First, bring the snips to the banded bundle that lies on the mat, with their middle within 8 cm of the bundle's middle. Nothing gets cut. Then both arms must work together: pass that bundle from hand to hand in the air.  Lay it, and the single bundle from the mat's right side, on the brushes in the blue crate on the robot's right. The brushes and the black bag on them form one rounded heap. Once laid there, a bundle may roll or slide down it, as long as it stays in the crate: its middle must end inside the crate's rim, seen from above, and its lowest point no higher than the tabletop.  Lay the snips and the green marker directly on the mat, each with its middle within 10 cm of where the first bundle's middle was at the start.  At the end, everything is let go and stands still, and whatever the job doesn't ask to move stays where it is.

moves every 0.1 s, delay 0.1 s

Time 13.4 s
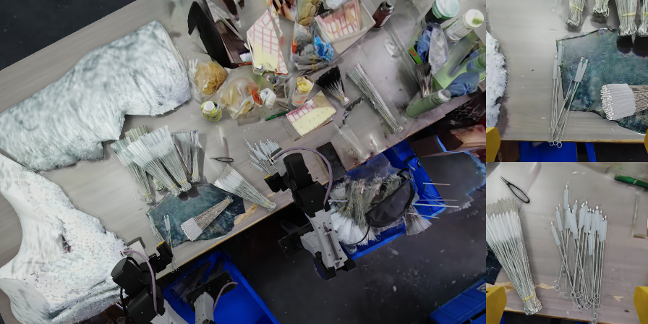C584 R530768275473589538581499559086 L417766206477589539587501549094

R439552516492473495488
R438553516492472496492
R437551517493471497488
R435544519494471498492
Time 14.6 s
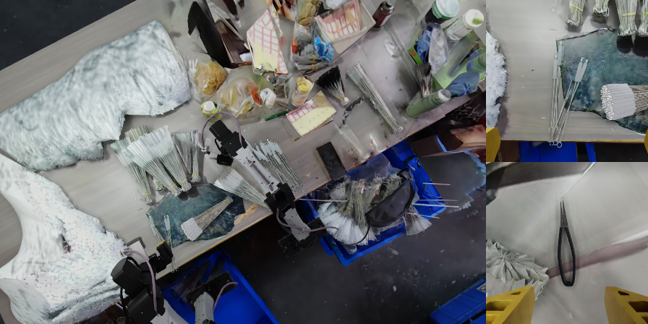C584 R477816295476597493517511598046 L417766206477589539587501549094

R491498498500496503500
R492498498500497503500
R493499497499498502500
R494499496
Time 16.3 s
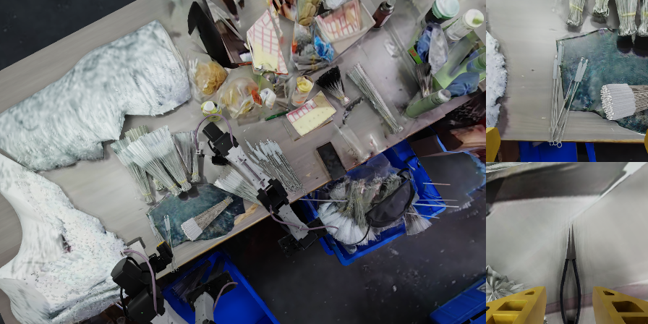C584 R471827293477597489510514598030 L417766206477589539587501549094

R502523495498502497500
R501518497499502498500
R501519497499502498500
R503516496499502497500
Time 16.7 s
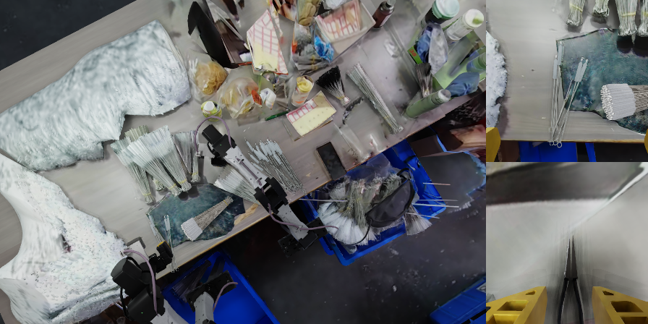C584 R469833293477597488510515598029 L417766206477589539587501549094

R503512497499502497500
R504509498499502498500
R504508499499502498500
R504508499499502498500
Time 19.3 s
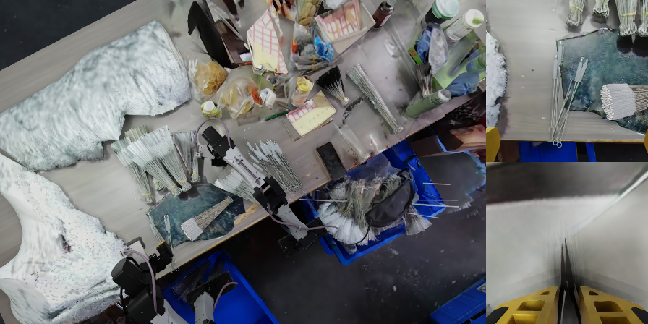C584 R470836291479597487512516598012 L417766206477589539587501549094

R498455506503497504490
R491443496507491505490
R488440482508485505490
R479452460507479504490
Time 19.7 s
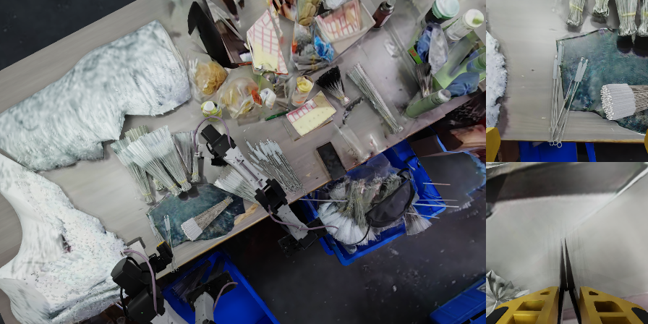C584 R471828290481597485510517598012 L417766206477589539587501549094

R467455445508474506490
R462462432505472506490
R465473428503472505490
R468481431501473504490
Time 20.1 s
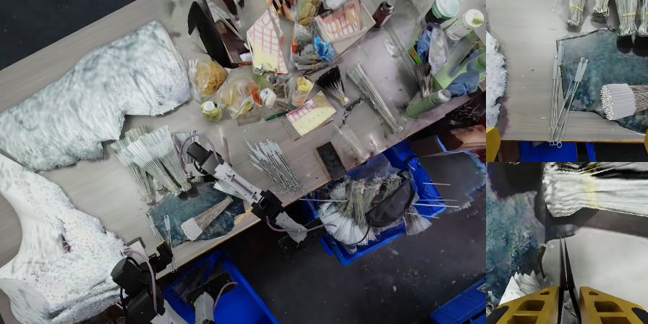C584 R461822272485598484485513598012 L417766206477589539587501549094

R470483433501474503490
R472491443501477504490
R474502453501480505490
R484516475500488504490
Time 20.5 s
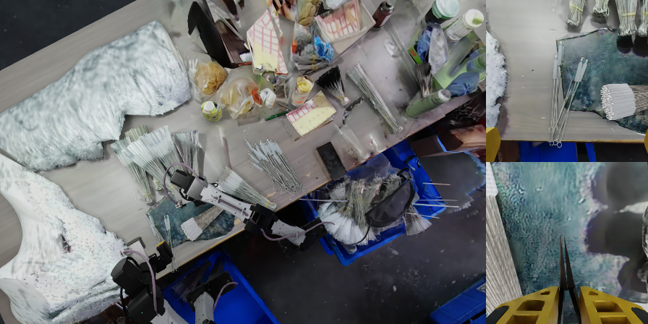C584 R451823249490598481459513590012 L417766206477589539587501549094

R494530490499494502490
R501529497499497500490
R502522498
R500514499
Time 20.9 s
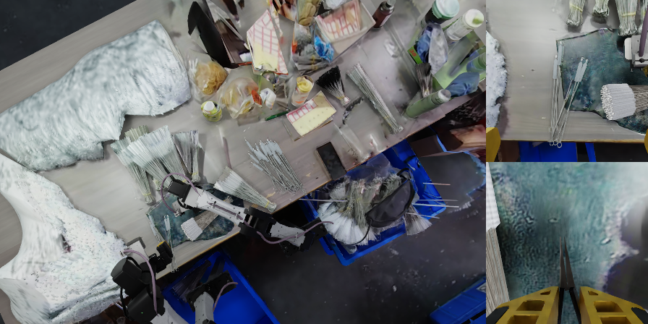C584 R448833244490598481453512588012 L417766206477589539587501549094

R499510500
R500505501
hold
hold
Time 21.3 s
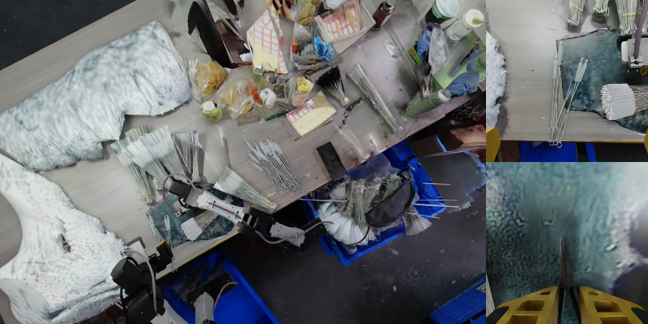C584 R448836244489598481453512588012 L417766206477589539587501549094

hold
R500500501499498501516
R500500500499498501516
R500500499499499501513
R499498500
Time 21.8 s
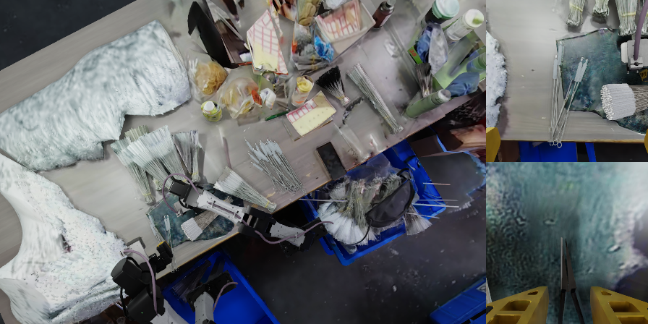C584 R448837244490598481452512587027 L417766206477589539587501549094

R499497500
R499497500
R499497500
R499497500
R499497500
R499497500
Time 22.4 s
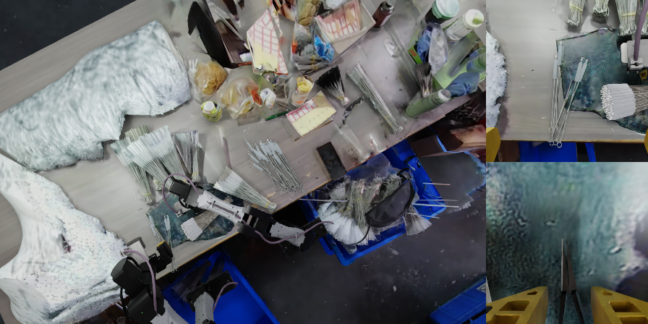C584 R448837244489597480451512587028 L417766206477589539587501549094

R499497501
R500498501
R500498501
R500498501
R500498501
R500498501
R500498501
R500498501
R500498501
R499488502
R499478502
R495460504502500503500 L505505503499504500500
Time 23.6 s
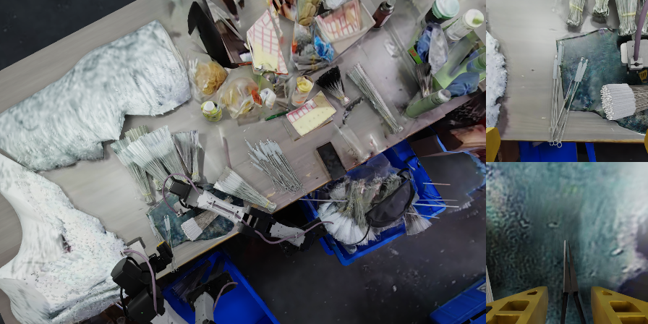C584 R448837244489597480451513586028 L417766206477589539587501549094

R490446507503500507500 L509511505498509500500
R495434513501505511500 L516520508496516501500
R500426517498510514500 L522524512496523502500
R511433523491518514500 L528527514495530502500
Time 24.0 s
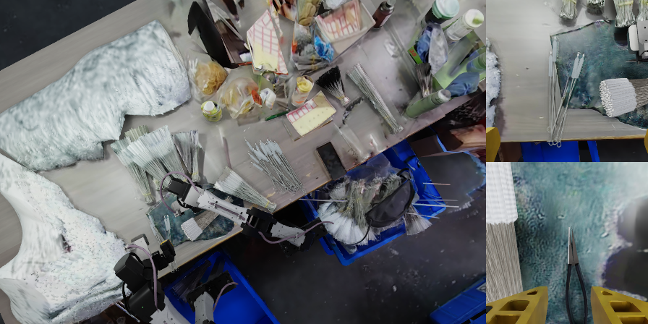C584 R449824245487597479453512587028 L419771207481591537591502542094

R517446525486524513500 L532529516495534503500
R525463522480527510500 L535532518495538502500
R528476517476528508500 L536533517495540502500
R527478513474528508500 L535533517495540501500
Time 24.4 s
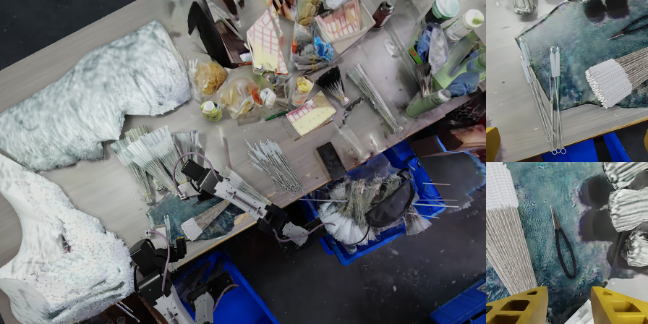C584 R457809256470592473474519595028 L428783212492594533599505510094

R527475511474528509500 L535534518494540501500
R527470509474527511500 L534537518493540500500
R527468508474527511500 L535538518493541500500
R528468507474527512500 L534538517493540500500
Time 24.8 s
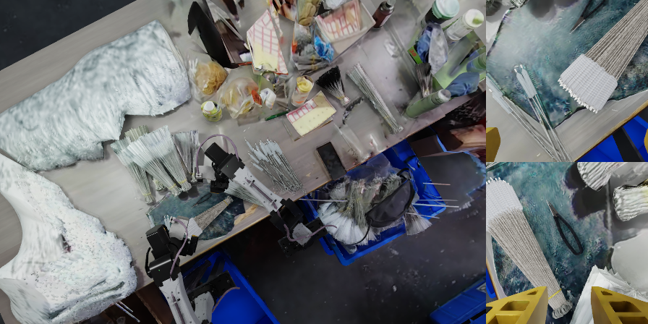C584 R468806263454581464501542591028 L439794218502596526595506471094

R528469506473526512500 L535538517494540500500
R530469504473525513500 L532534515494536499500
R529468504473525514500 L530531513495533499500
R530468502473524515512 L524524510496526499500
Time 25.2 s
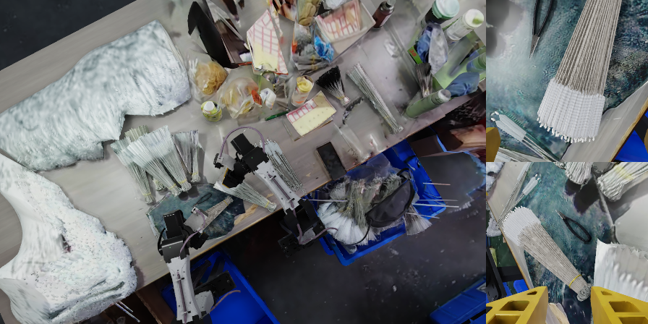C584 R480800267436566462521564574028 L448806223509598515578503437094

R531467501473524516512 L520520508497521499500
R531468499473523517527 L513512504499514498500
R531468498473522518522 L508507502500509498500
R527470497476519518529 L506503501500505498500
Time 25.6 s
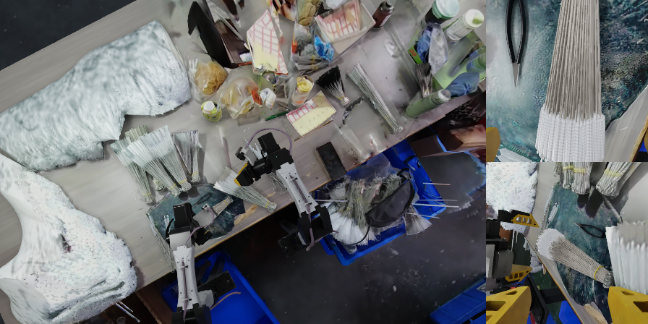C584 R493794269418547469529583548056 L453812226511599510565500424094

R524472497478516517520 L506503501500504498500
R518475496482512514518 L506503501500503498500
R513478497485509512510 L505502501500503498500
R506483498491505509505 L504502500
